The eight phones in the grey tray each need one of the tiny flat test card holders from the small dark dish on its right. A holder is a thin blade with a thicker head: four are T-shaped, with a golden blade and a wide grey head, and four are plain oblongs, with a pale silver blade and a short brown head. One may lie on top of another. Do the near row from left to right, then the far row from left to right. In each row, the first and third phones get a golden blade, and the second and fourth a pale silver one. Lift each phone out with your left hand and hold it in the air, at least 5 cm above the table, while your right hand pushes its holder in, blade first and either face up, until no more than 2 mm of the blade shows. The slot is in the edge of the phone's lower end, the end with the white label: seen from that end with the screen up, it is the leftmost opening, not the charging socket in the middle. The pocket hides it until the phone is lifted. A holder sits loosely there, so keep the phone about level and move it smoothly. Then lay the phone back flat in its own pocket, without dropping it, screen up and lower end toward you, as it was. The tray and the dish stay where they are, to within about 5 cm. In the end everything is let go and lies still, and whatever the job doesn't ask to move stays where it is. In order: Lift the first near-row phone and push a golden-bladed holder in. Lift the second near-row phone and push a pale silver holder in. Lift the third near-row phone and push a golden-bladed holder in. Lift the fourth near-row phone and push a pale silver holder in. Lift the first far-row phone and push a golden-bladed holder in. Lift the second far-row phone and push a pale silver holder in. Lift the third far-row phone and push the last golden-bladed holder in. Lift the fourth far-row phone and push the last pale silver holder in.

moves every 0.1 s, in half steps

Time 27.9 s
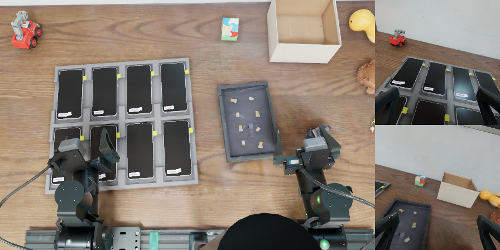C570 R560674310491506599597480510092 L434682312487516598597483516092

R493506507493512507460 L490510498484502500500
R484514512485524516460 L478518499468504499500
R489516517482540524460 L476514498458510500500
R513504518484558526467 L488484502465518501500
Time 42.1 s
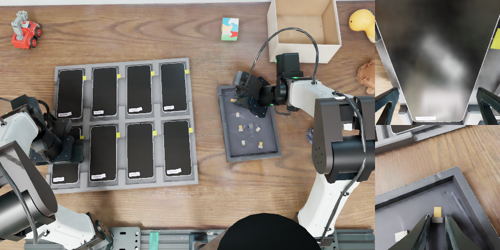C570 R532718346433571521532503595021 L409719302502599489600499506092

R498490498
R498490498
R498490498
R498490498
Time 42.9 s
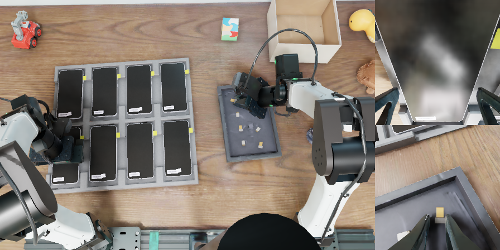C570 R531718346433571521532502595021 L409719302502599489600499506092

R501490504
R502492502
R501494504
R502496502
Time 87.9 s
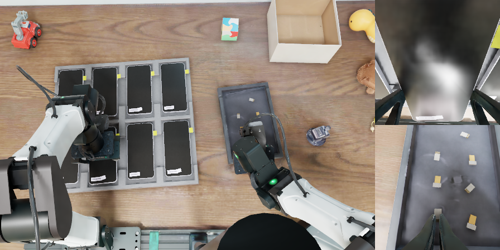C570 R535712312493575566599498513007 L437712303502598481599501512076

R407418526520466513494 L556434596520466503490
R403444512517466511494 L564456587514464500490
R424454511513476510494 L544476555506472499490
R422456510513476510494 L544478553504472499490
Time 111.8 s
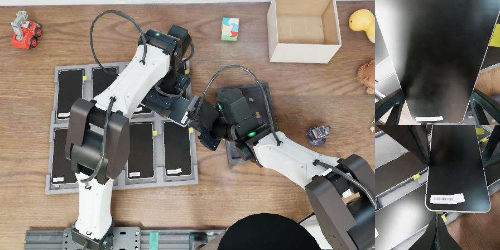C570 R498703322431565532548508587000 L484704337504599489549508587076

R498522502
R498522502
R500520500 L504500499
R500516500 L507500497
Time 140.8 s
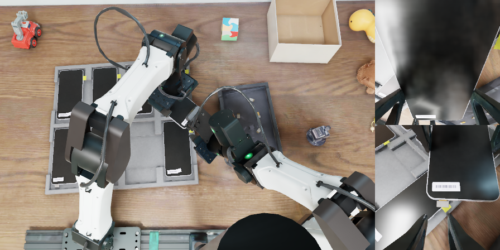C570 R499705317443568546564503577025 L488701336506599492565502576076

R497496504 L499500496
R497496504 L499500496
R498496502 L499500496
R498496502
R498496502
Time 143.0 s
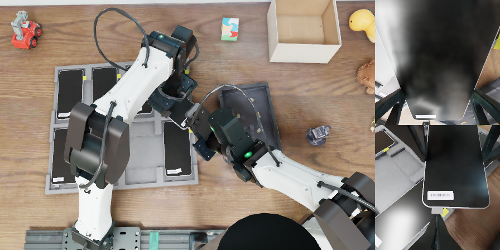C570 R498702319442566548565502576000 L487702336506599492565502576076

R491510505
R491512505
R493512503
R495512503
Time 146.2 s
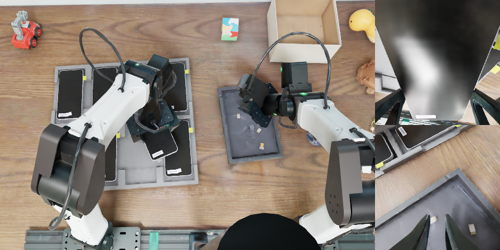C570 R534706338440574531549503587019 L474705315506598481592502539076

R538506530508478503500 L456504483504526503490
R544514531504476503500 L451510476503530505490
R551520536502478502500 L448512468501532504490
R542524527506480503500 L448518470501536504490
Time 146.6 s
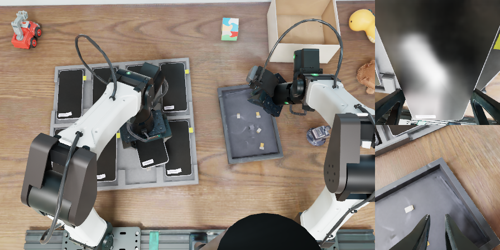C570 R542709345439575525542503591019 L469706309506598479597500525076

R530520515507482505500 L449524474504538503490
R521518505503484505500 L449528474503536505490
R516516500501488506500 L456530483505528507490
R512510498501492506500 L464530495507518509490
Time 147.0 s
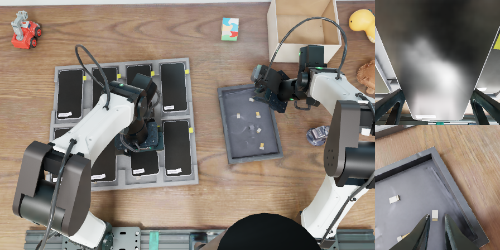C570 R545712348438575523536501593019 L466709305505598479599497511076

R511506494501496506500 L470528499509510509490
R509504493499496506500 L470524499508506511490
R507504493499498508500 L469518501506504511490
R505504493499498508500 L473516504506502511490
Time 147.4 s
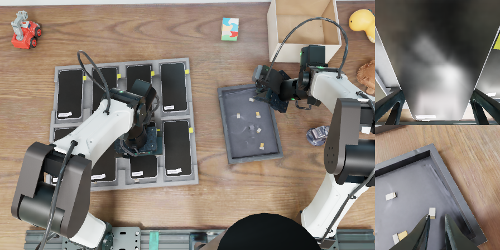C570 R546713348438575523535500594019 L465713304505598481600496507076

R505502491499498508500 L475518506508502511490
R503502490499498508500 L475522506508502511490
R503502490497498508500 L475518504506500511490
R503502490497500508500 L475512504504500511490
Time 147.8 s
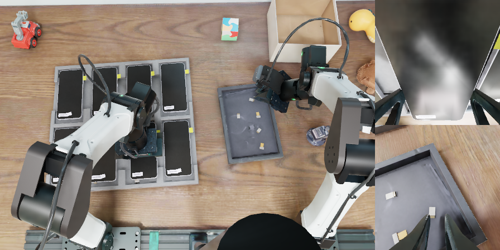C570 R547714348437574523535500594019 L464716304505598483600496506076

R503502492497500506500 L477506505504500511490
R499500492 L477506507504500511490
R499502494 L477506507504500511490
R499502494 L477506507504500511490
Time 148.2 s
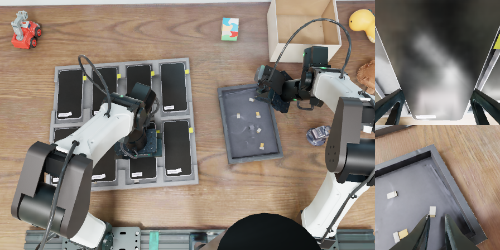C570 R547713348435573523534501594019 L464716304503599483600498506076

R501502496 L479504505505500509490
R501502496 L485502504503500507490
R500502498 L491500503
R500504498 L498500502
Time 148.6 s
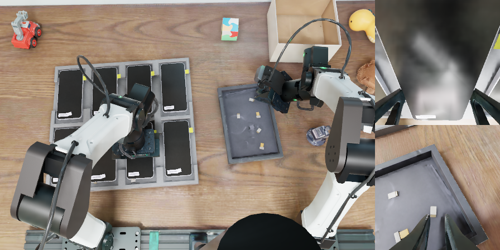C570 R547713348435573523534501594019 L462717304500599485600501506076

R501504496
R501502496
R501502496
R501502496
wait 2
R500502498 L502504502
L502510502
L500514500
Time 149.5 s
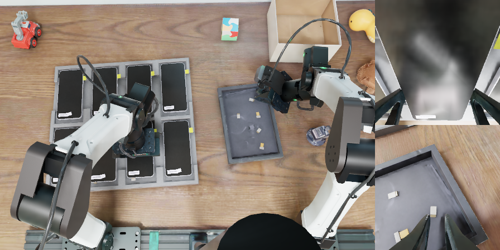C570 R547713348435573523534501594019 L462717305500599487600501506076

L499518496
L497518491
L499520492
L499518492
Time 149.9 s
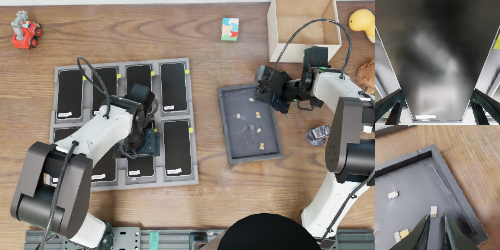C570 R547713348435573523534501594019 L462718306501599488600500506076

L497514491494500501490
L497514491494500501490
L497514491494500501490
L499514492494500501490
L499514492494500501490
L499512492494500501490
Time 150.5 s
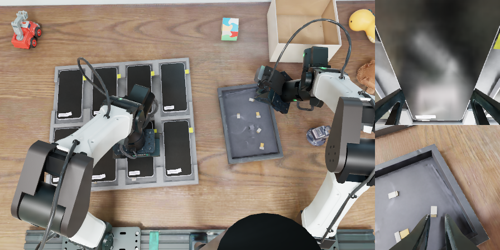C570 R547713348435573523534501594019 L462718305501599487600500506076

L499510492
L501504496
hold
hold
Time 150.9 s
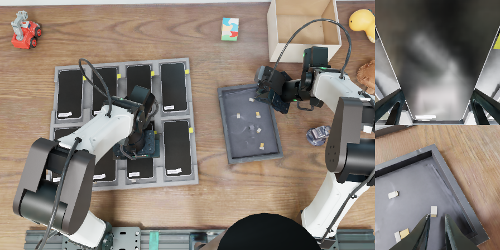C570 R547713348435573523534501594019 L461720305500599485600501506076

hold
hold
R494510497 L502500500500500500517
R491518495500498500500 L500500500500500500517
R489520494 L500482500500500500512
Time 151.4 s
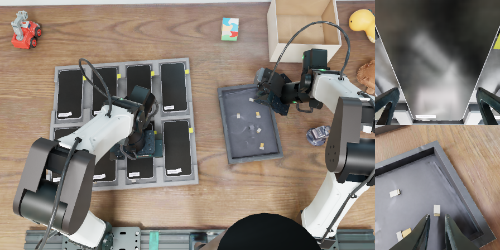C570 R547715347435573522535502594019 L461720305500599485600501506091

R486518498 L500462500
R490512500 L519440505
R490508500 L543418523511500496500
R490504502 L548422532517500494500
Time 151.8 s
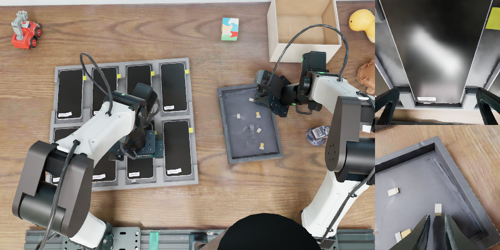C570 R547716346435573522535503594019 L463713303498598481600503505091

R490504502 L567446528515498494500
R490502502 L580470520511496496500
R490502502 L595482516509496495500
R492502501 L571490511505492497500
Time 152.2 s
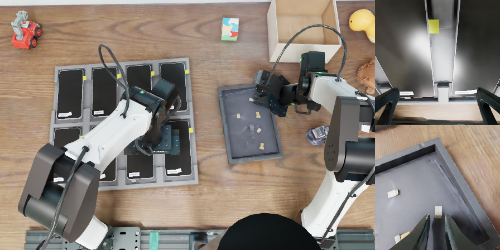C570 R546717346435573522535502594019 L473709305499599487600501502091

R496502501 L563498510502490498500
L562500516505492497500
L564500516505494497500
L557500513505494497500
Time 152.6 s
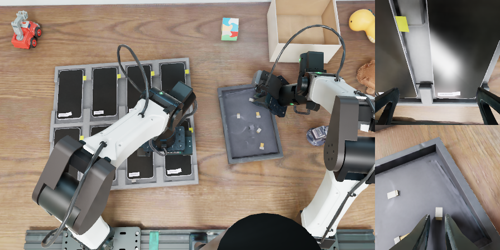C570 R546717346435573522534502594019 L482711305498599485600503504091

L550498516505494495500
L540494514505494495500
L530498513505496497500
L525504512505496497500
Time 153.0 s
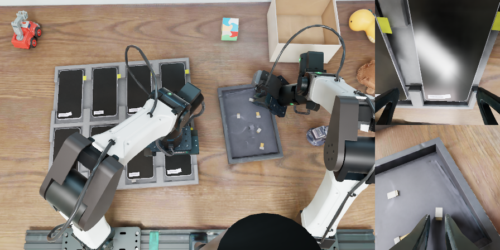C570 R546717346435573522534502594019 L485712305498599486600503505091

L523508512505498497500
L519510509
L517512507
L514514502
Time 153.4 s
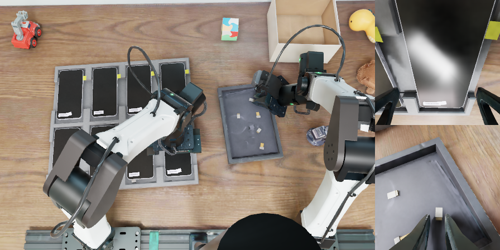C570 R546717346435573522534502594019 L487714307499599488600501505091

L510510500
L509504497
L507504495
L507504495
L507504495
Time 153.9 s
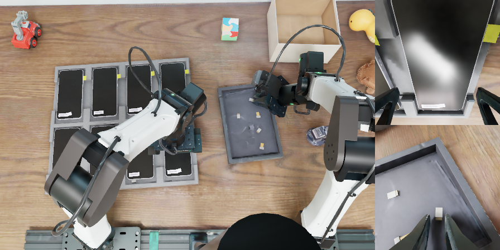C570 R546717346435573522534502594019 L487715307500599488600501505091

L507504495
L505502497
L502502498
hold
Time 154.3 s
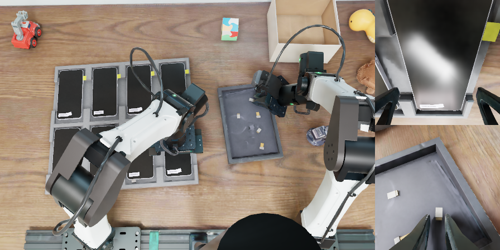C570 R546717346435573522534502594019 L488715307499599488600501506091

hold
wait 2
L500506498
L501512496
L497512493
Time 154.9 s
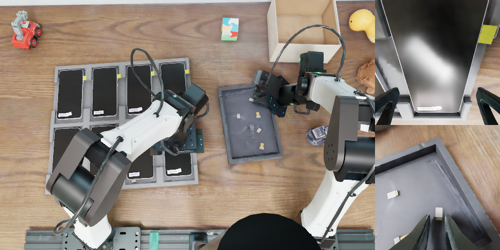C570 R546717346435573522534502594019 L488716307500599489600500506091

R500502500500498500500 L495514491
R498506500 L497516493
R498506500 L497514495
R498506500 L497514495
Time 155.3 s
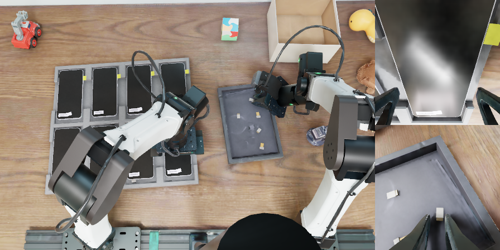C570 R545718346435573521534503594019 L488718307500599489600501506091

R498506502 L498514498
R498506500 L498512498
R498504498 L497508495
R498504498 L497504493
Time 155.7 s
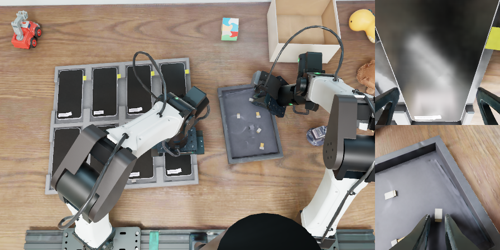C570 R545718347435573522534502594019 L489719307500599488600501506091

R498504498 L497504493
R498504498 L497502495
R498504498 L496502497
R498502498
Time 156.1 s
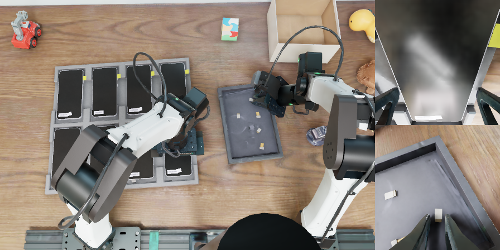C570 R545718347435573522534502594019 L488720307500599488600501506091

R498502498
R498502498
R500502498
R500502498
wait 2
R500502498500498500481 L500498502500498498469
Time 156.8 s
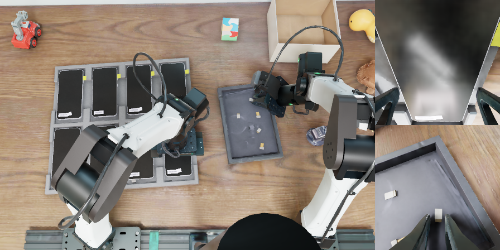C570 R545718346435573521534502594013 L488720306499599488600501506083

R500502498500498500481 L500498502500498498469
R502502500502498498494 L500498500500500498485
R502502500500500498494 L500498500500500498485
R502502500500500498494 L500498500500500498485
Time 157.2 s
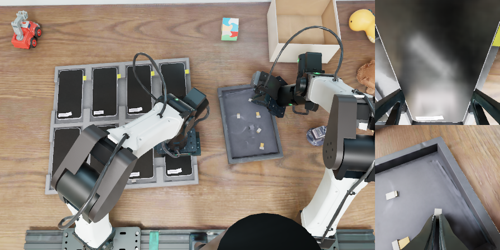C570 R545718346435573521533502594007 L488720306499599488600501506076

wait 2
R496482501 L502478498
R491460503 L502458498
R467430491502512502494 L498428516502484498490
R446400482507526505494 L494398538505470497490
R433402463509534509494 L491404571513460496490
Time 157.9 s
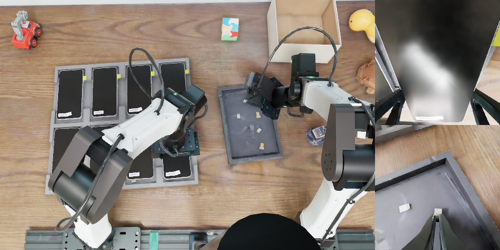C570 R540715344436573523534501594007 L487715304499598481600503509076

R438420454506540511494 L482424592519458497490
R444452441498542514494 L480446592514462498490
R466474454490534511494 L486460567510474500490
R468474457492536511494 L484472566508476501490
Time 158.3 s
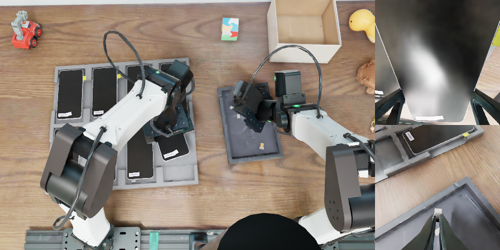C570 R528707335437569536548498588007 L483707316505599487595500531076

R462468460498536510494 L479478570506474503490
R450466444500538510494 L474476581506470503490
R469468465500534510494 L480478566506476503490
R475472466498538510494 L480476566506476503490
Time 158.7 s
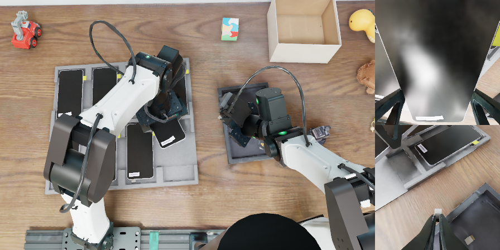C570 R520705327439567543556498583007 L480706324506599488590500543076

R469474463500540510494 L477476569504474503490
R457470451504542511494 L473476583506470503490
R476470472502536510494 L478478565506476503490
R477472480502540510494 L498478550506476503490
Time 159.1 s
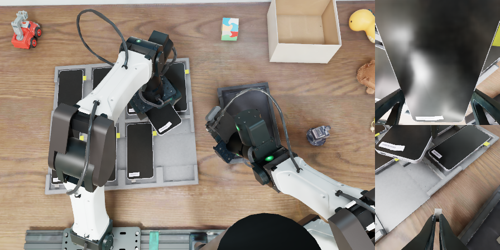C570 R511704318444565550566499575007 L476705334507599488583501555076

R468472485504542511494 L514478541506476503490
R461470478506540513494 L522478544506474503490
R477470490506540513494 L521480536504478503490
R486470510506538511494 L527482522504482503490
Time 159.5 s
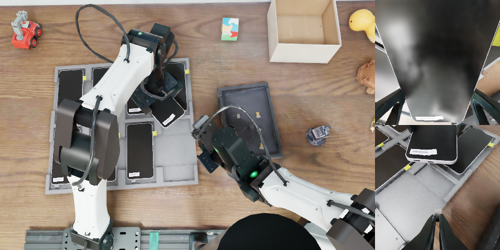C570 R503704313448564556573500569007 L477704338507599489577501564076

R489472521506534511494 L531484511504486501490
R486472528506528511494 L529484506504488501490
R481466532508522511494 L527484506504488501490
R477456533510518512494 L521484509506490501490
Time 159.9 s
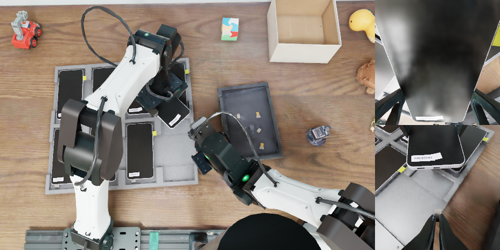C570 R501705313454564562580499560007 L481704337508599489572502569076

R479456529508516511494 L517484511506492501490
R482458528508512511494 L512484512506496501490
R482460528506510511494 L510484512506498501490
R478462527506508511494 L508484513506500501490
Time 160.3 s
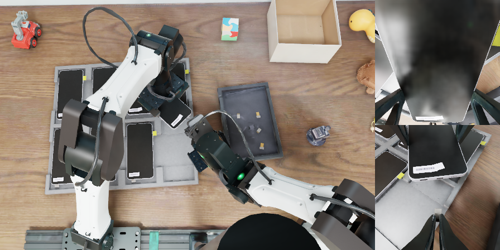C570 R499705315456563564582499558007 L482704336508599489570502571076

R478460527506508511494 L508484513
R482462524506508511494 L508484513506500501490
R487460520506506511494 L508484513506500501490
R489462519506506511494 L505490509
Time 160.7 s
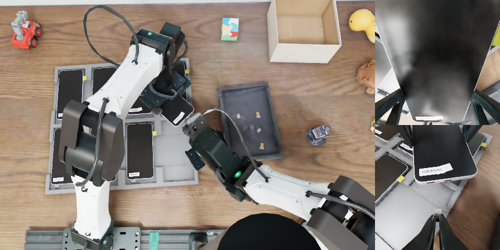C570 R498705316456563564582499557007 L483702338509599491570500571076

R489460519506506511494 L499496504
R489462519506506511494
R492466515507506509494 L496502501
R497476510505504507494 L496504499
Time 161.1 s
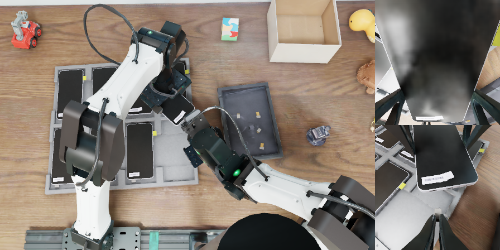C570 R497702318456561565583500556007 L483701338509599492570500571076

R499480506503502505494 L496504499
R497482504
R497486504
R500496502
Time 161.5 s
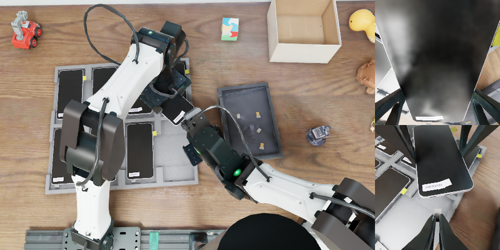C570 R496700318455559567583501555007 L483702338508599492570500571076

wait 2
L505502497500502500490
L509502493500504500490
L516504490500506500490
L518504491498508500490
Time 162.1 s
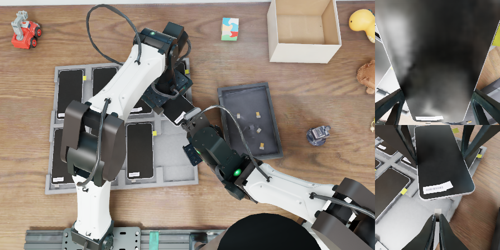C570 R496700318455559567583501555007 L485702338508599492572500570076

L514504490498506500490
L511504492500506500490
L513500494500506500490
L513500494500508500490
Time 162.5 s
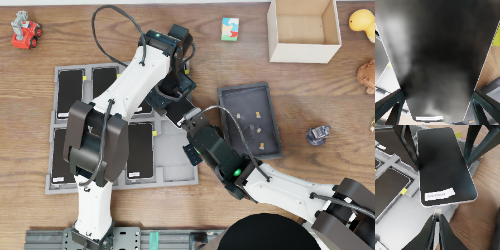C570 R496700318455559567583501555007 L486702336507599491573501568076

L511500494500508500490
L507500497500506498490
L506498499500506498490
L506498499500506498490
L506498499500506498490
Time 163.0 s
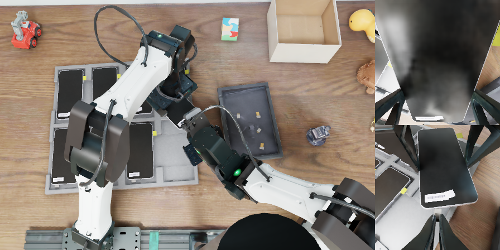C570 R496700318455560566583501555007 L487702336506599491574502567076

L506498499
L506498499
L506498499
L504500499
